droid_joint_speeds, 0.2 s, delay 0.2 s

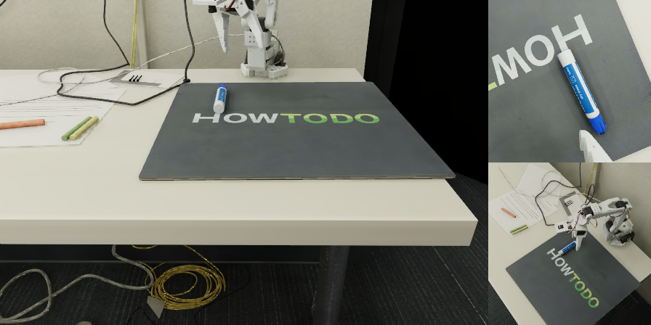R joints 2 -27 21 78 84, 190 -4 103, 31 0 -95, -18 -98 -6, 63. Camera 878 221 268, -84 -25 -48, -29 96 -1

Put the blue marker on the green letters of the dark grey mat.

[0.09, 0.59, -0.07, -0.18, 0.93, 0.61]
